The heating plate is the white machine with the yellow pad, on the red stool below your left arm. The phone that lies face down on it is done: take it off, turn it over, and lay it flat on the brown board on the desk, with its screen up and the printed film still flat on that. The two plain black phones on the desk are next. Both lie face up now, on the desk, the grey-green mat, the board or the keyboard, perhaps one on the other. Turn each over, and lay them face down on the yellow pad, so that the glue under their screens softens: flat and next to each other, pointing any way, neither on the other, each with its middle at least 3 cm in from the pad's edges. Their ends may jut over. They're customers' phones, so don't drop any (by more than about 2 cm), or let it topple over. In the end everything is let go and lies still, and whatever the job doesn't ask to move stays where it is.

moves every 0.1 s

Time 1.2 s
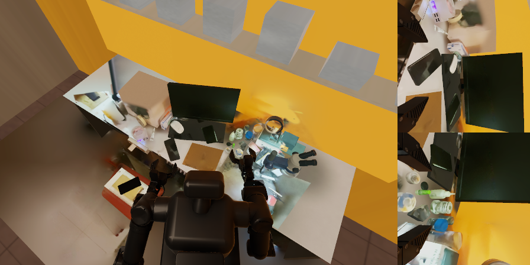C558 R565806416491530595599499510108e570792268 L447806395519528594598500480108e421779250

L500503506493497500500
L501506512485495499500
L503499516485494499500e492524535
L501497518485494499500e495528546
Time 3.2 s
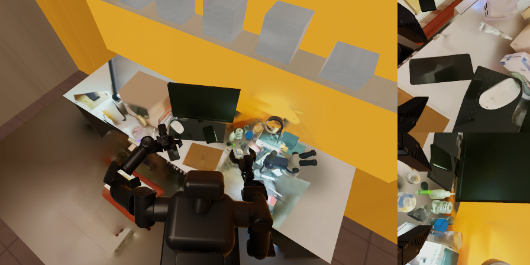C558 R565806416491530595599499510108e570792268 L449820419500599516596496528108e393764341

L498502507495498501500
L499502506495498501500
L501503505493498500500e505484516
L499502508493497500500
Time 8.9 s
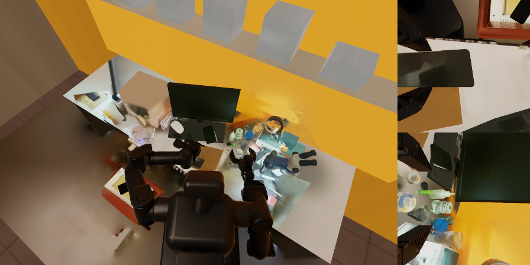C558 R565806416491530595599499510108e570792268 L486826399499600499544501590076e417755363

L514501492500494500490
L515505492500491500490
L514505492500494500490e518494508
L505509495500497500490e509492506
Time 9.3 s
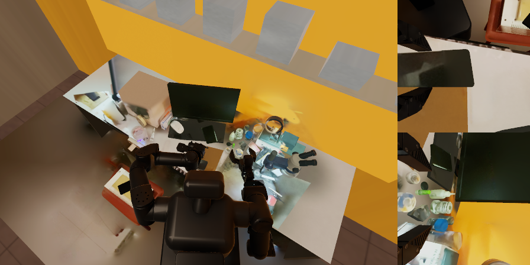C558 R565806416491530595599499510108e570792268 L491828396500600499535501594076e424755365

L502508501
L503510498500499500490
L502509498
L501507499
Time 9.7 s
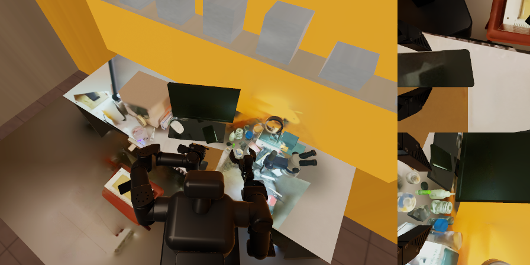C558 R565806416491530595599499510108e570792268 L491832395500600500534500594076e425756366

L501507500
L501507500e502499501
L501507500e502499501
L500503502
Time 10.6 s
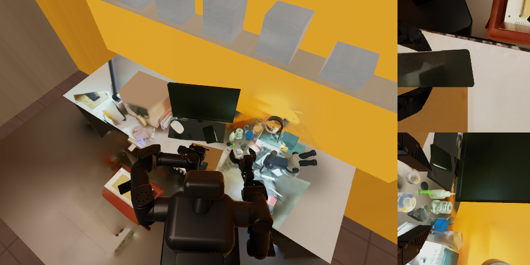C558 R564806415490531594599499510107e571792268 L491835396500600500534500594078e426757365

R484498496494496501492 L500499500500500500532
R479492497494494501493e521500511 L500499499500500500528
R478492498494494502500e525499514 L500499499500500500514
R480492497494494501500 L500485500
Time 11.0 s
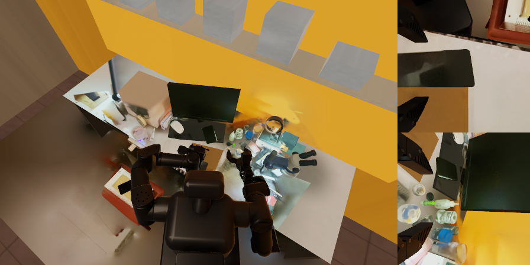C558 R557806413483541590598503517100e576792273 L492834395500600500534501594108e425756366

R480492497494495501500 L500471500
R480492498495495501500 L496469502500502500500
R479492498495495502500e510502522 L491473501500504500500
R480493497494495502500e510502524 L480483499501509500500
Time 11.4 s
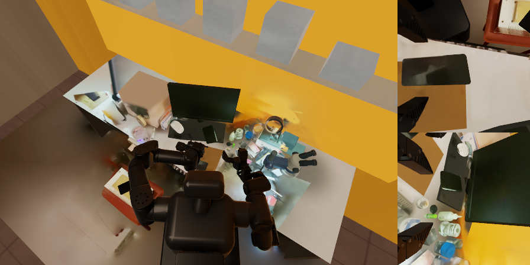C558 R548804411475549583597508524100e578793280 L489824395499600499538501592108e421749367

R482492498494494501500 L474491497501513499500
R482491499495495501500 L467497495500515500500
R482491500495496501500 L466499495500516500500
R481492499494495502500e494503532 L465500495500515500500
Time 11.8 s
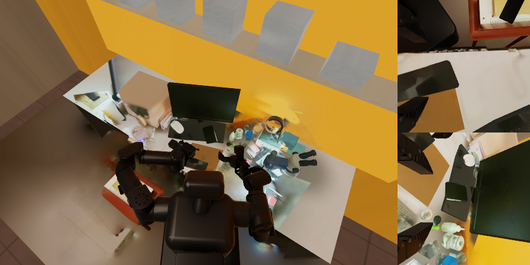C558 R540803409468557576594512531100e576795291 L476822394500600500557500582108e404745360

R481490499495495502500e494502533 L465500494500515500500
R485492500494496501500 L465499494500516500500
R481493499494496502500 L464500495500516500500
R484493500494496502500 L464500496500515500500
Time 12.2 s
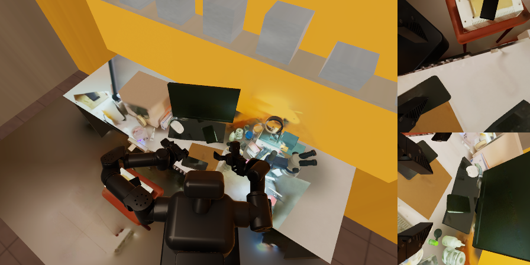C558 R531800407462563568592518536100e576794304 L461822391500600500575500566108e388740349

R484496498493495501500e520490529 L464500496500515501500
R484497499493495501500e515490528 L466504496500515501500
R482497498493495501500 L466508496500515500500
R480496498494494502500 L467512496500514500500
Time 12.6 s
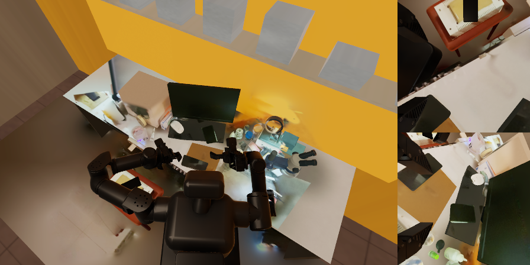C558 R524799405456568558589523540100e582790315 L448824389500600500588500547108e379736338

R480496498494494502500e524484520 L467515497500514500500
R482497497494495502500e528483516 L468517495499514501500
R483499496495495502500 L467518495499514501500
R481497496497495505500 L468518496500514500500
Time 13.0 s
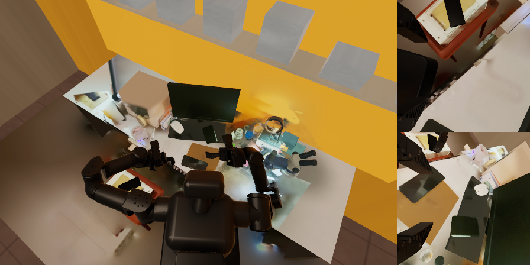C558 R516797403448570549584531544100e588786321 L436831387500600500597500526108e375735331

R480496497498495506500e511493504 L466517496500514500500
R480496496500495508500e514494499 L467517495499514501500
R483497496501495508500 L468517496499514501500
R482498494500495509500 L469517495500514500500
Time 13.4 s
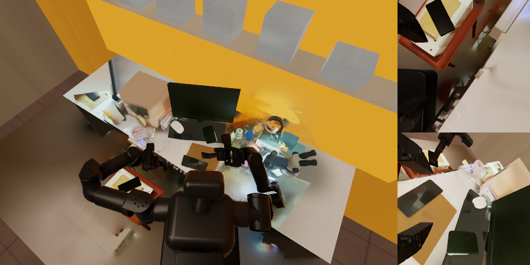C558 R507796401436563544576541551100e590785321 L423838385500600500600500503108e373735328

R481497496501495509500e504501493 L467517495500513500500
R481497495501495510500e508499492 L467517494499514501500
R482498494500495509500 L468517494499514501500
R481499494500495509500 L469517494499514500500
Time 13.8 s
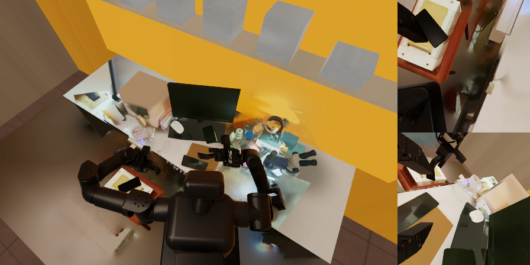C558 R499794400425553539565550557100e591786318 L411845384500600501598501481108e373734327

R480497495501495510500 L469518493499514500500
R481498494500495510500e499503493 L469517493499514500500
R480498494500495509500e500502495 L470517492499514500500
R481500495500495509500 L470517492499514501500
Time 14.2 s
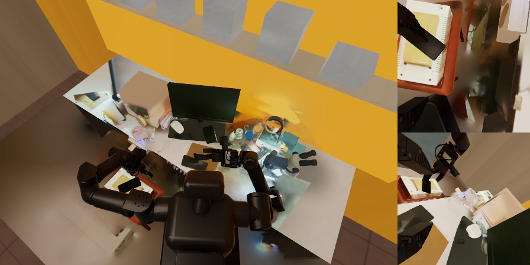C558 R491792398415541534553558562100e590787315 L398852382499600501592501460108e372735325

R480499494500495509500 L471518492499514500500
R481498494500495509500 L471518493500514500500e497507490
R480497494500495510500 L469518491499514500500e497507490
R480498495500495510500 L471518492499514499500
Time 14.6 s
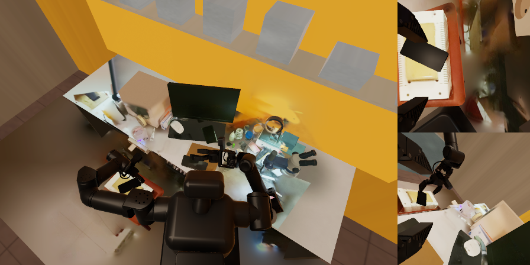C558 R483790396408528527539564566100e588789314 L386859380500600501580501440108e371737322

R479499494500495510500 L470518493500514500500
R480499495500495509500 L469519490499514500500
R480499494500495509500 L469519490499514500500
R482498495501495509500 L471517492499513501500
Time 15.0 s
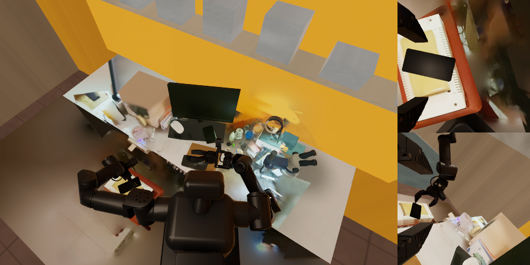C558 R475788393403514520525568569100e585790313 L374866377500600501565501424108e371738320

R484498496500496508500 L476515493499511501500
R487499497500497506500 L481512495499508500500
R492499499500498503500 L489507495499504500500
R494499499500499502500 L491506497500504500500
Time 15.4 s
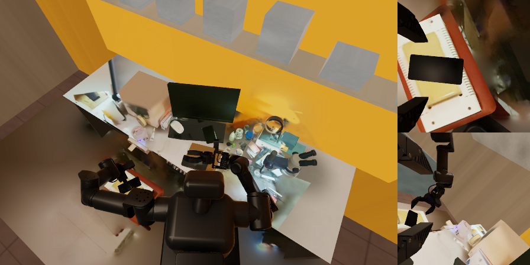C558 R471788392402507517517570570100e582791313 L367870376500600500557501418108e372740321

R494498499500499503500 L492506498500505500500
R493499498500498503500 L489506496499504500500
R494501499500498502500 L492505497500504500500
R495499500501499502500 L492505497500503500500
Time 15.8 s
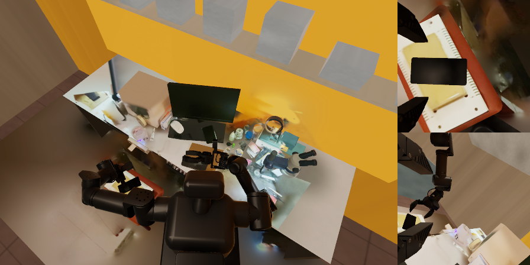C558 R469787392401504515513570570100e581791314 L364872375500600501552501415108e372741322

R495499500501499502500 L494505497499503500500
R495499499500499502500e503498503 L494505498499503500500
R496499499500499502500e504498503 L494504498500503500500
R498501499 L495503497
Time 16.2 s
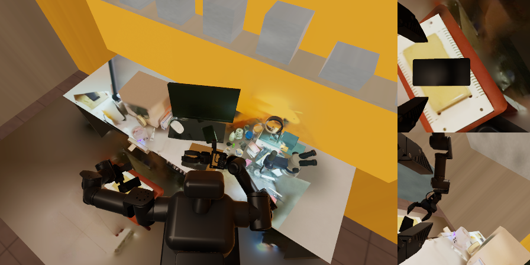C558 R467787391401500513510570571100e581791315 L361873374500600500549500413108e373742323

L499501498
hold
hold
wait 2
L502511498500501500488
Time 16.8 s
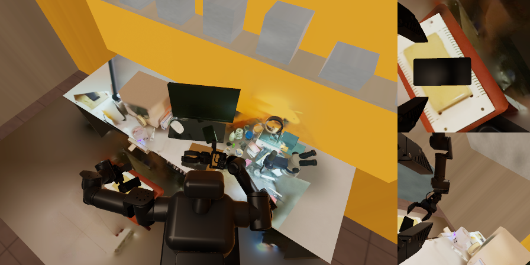C558 R467787391401500513510570571100e581791315 L361874374500600500548501412108e373743323

L503520497500500500488
L502518495499500500490
L500514495499500500495
L500513497
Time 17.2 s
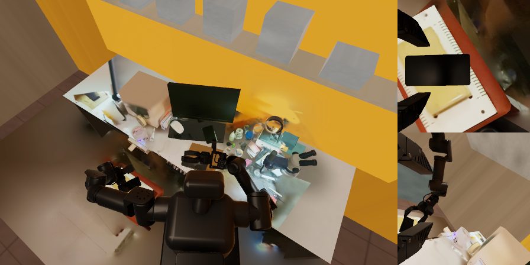C558 R467787391401501513510570571100e581791315 L363881373500600500548500412096e375747326

L500512497
L500510497
L500506498
L500506499
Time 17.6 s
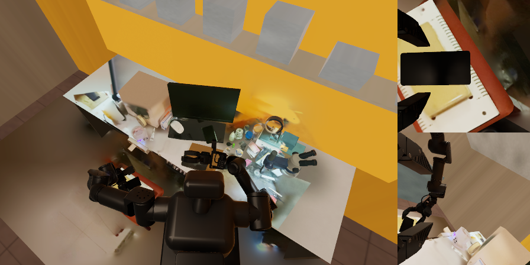C558 R467787391401501513510570571100e581791315 L363884373500600500548500412096e377749327

L500507500
L500508499
L499507499
L499504499
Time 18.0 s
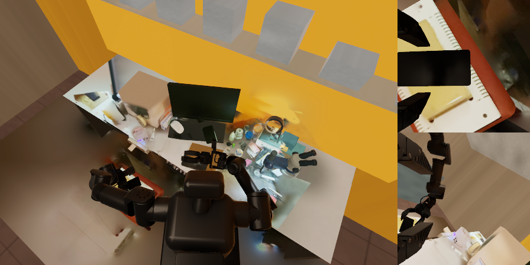C558 R467787391401501513510570571100e581791315 L363887372500600500548500412096e378751329

hold
hold
hold
L500501500501500500461
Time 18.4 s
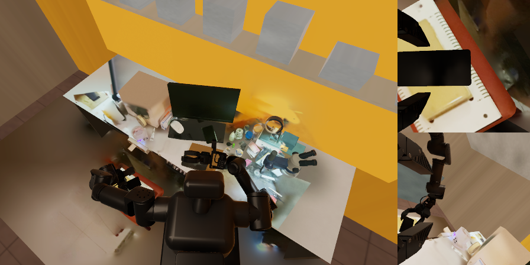C558 R467787391401501513510570571100e581791315 L363887373500600500548500412094e378752329

L500501500501500500461
L501500499500500500467
L501500500500500500482
L500500500500500500482
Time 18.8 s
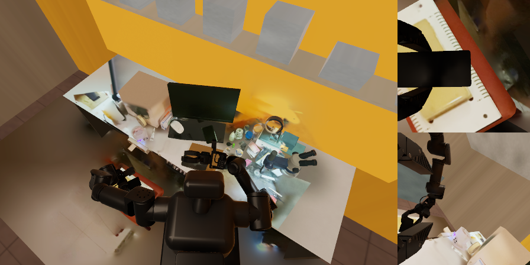C558 R467787391401501513510570571100e581791315 L363887372500600500548500412076e377751328

L500500500500500500482
L502485500
L503471501500500499490
L516463505499499493490
L528463507498499489490
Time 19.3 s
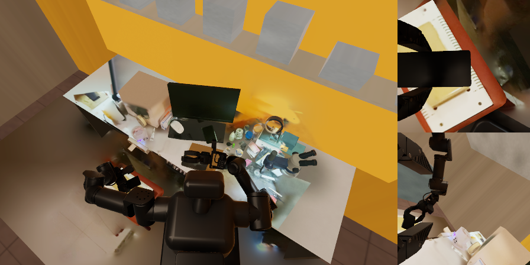C558 R467787391401501513510570571100e581791315 L367876371506600497549495413076e373744324

L539462510498499485490
L545461510498499482490
L547461511498499481490
L546462510497498481490
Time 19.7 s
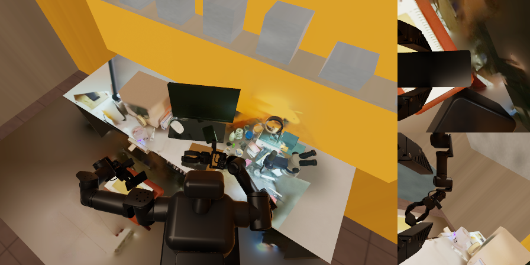C558 R467787391401501513510570571100e581791315 L385861374531595493547478415076e371739320

L546462510497498481490
L546462509497499481490
L546462509497499481490
L546462509497498482490
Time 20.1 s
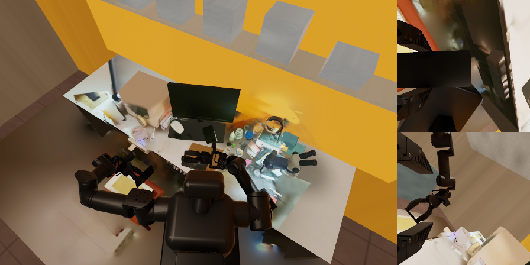C558 R467787391401501513510570571100e581791315 L404846376557582489541461418076e371738320

L546462508497498482490
L546461507497499481490
L546462507497499481490
L547462508497499481490
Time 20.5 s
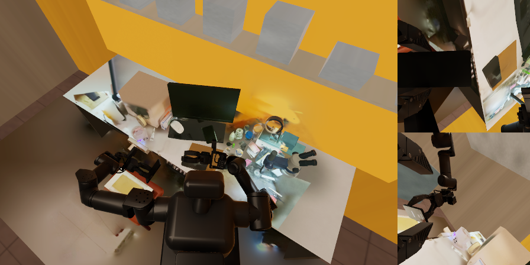C558 R467787391401501513510570571100e581791315 L423830379577562487530447421076e371738322

L547462507496499481490e503508503
L547462506496499481490e503509503
L548462505496499481490
L547462504496499481490
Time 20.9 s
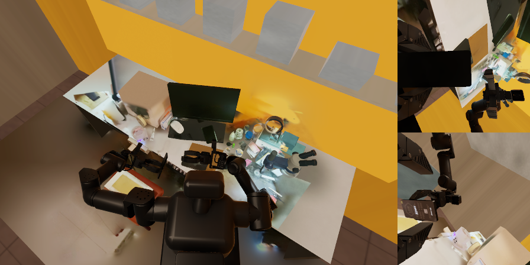C558 R467787391401501513510570571100e581791315 L442814382592538487516436425076e373741324

L546462504496499481490
L546462504497500481490
L546463503497500481490
L546465503497499482490
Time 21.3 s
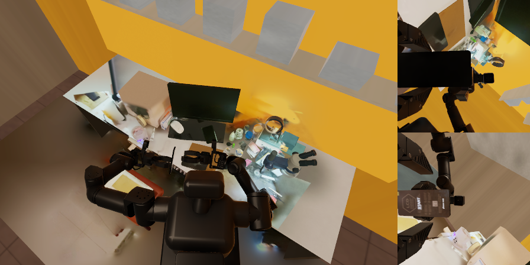C558 R467787391401501513510570571100e581791315 L461799384599511488499430429076e375744327

L533478501498500489490
L520489499499501495490
L513494500e502506499
L511495500500500498490e501506498
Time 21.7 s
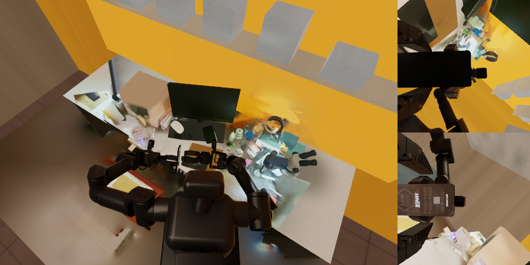C558 R467787391401501513510570571100e581791315 L469795384599504487494429430076e376747329

L509494500
L508495500500500498490
L509495500
L509495500500500498490
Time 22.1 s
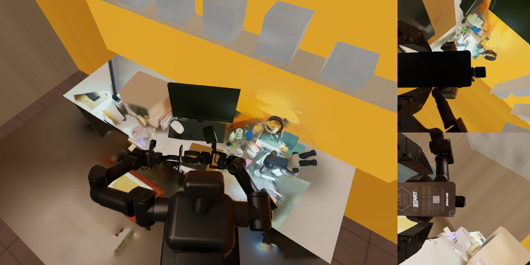C558 R467787391401501513510570571100e581791315 L472794384599502487493429430076e377748329

L507495500
L504497501
L502497501
L501497501
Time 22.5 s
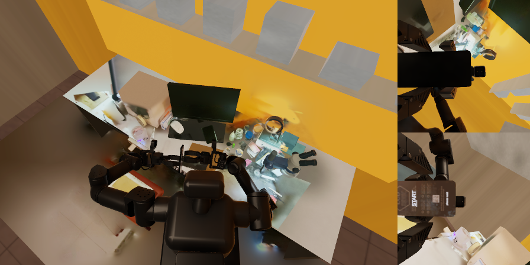C558 R467787391401501513510570571100e581791315 L473794384599501487492429430076e377748329

L501497501
L501497501
L501498501
hold
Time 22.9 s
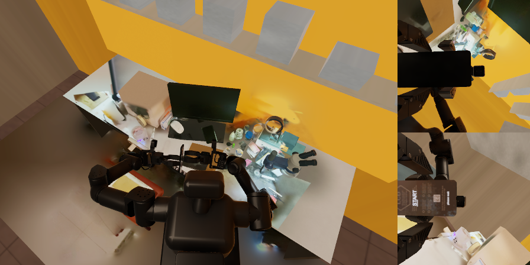C558 R467787391401501513510570571100e581791315 L473793384599501487492429430076e377748329

hold
hold
R500500500500500500460
R500500500500500500460
R500500500500500500464
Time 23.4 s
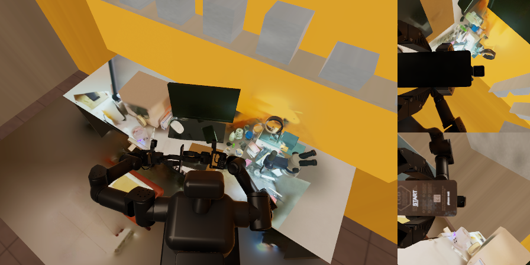C558 R467787391401500513510570571076e581791315 L473793384599501487492429430076e377748329

R500500500500500500481
R500500500500500500482
R500500500500500500482
R500500500500500500482 L500500500500500499532
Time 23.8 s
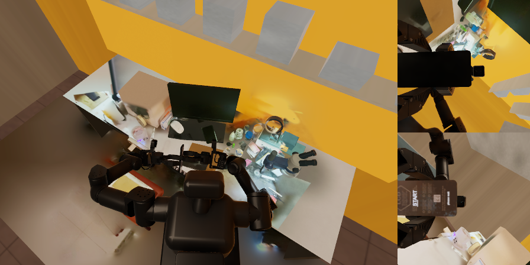C558 R467787391401500513510570571076e581791315 L473793384599501487492429430077e377748329

L500500500500500499532
L499501500500500500528
R500499500 L498503500500499501514
R512501499500499499490 L499502500
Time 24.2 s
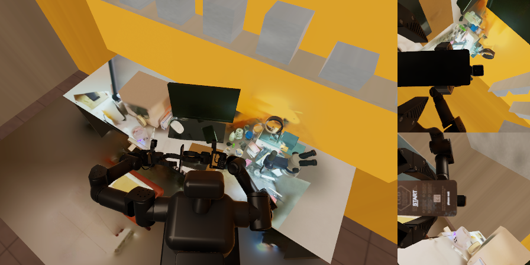C558 R468788391401501513510570570076e582790315 L473793385599500488492429430108e377748329

R524502499500499497490
R526506505502498491490
R521510508503496486490
R517511513504495483490
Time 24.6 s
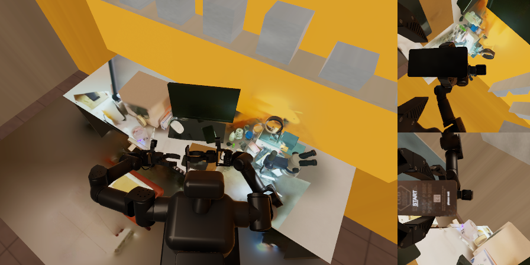C558 R477792393402516508517567572076e589786320 L473793384599500488492429430108e377748329

R515513514504495482490
R514513515504495481490
R513513515504495481490
R513512515504494481490
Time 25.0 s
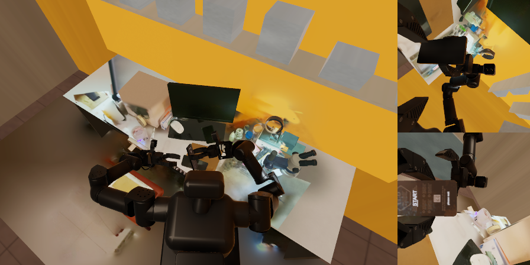C558 R483799398409542502528557577076e590778334 L473793384599500488492429430108e377748329

R514512514504494481490
R514511515504494481490
R513512514503494481490
R512511514503494481490
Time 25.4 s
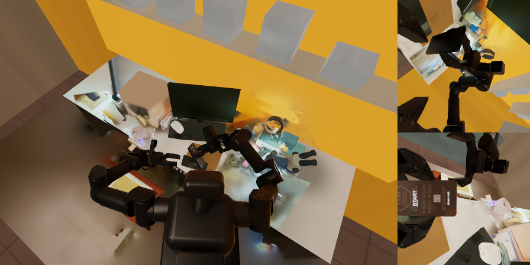C558 R489806403425566498536544582076e588767347 L473793384599501488492429430108e377748329

R512510514504494481490
R512509514504494481490e492463530
R512509513504494481490e490461528
R515510515504494480490
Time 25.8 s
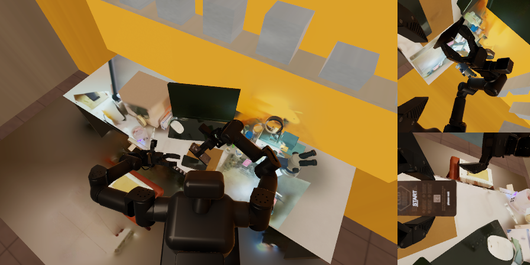C558 R495811408446584496539529587076e583754358 L473793384599501488492429430108e377748329

R514510515504494480490
R513513514504494481490
R514515513503494481490
R515518513503494480490e471468516
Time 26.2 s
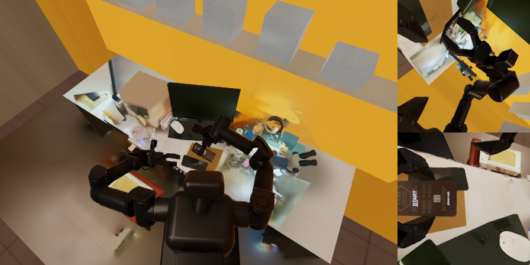C558 R500817413471596496537515592076e573743365 L473793384599501488492429430108e377748329

R514519514504494480490e467469514
R515520515504495481490
R514521512503496483490
R508513507502497490490
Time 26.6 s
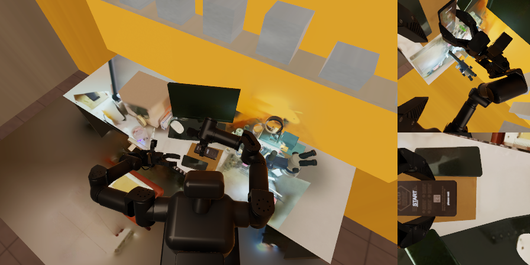C558 R505825417495600499533502594076e561736369 L473793384599501488492429430108e377748329

R503512504501498495490
R502513505501499497490
R502515501
R502513500500500498490e493499500
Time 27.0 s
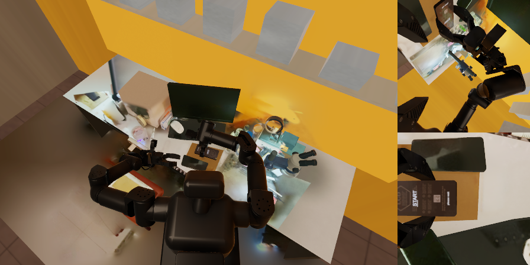C558 R506830418498600500532500595076e558736368 L473793384599501488492429430108e377748329

R501508500e493495501
R501504503
R501505503
R500507501
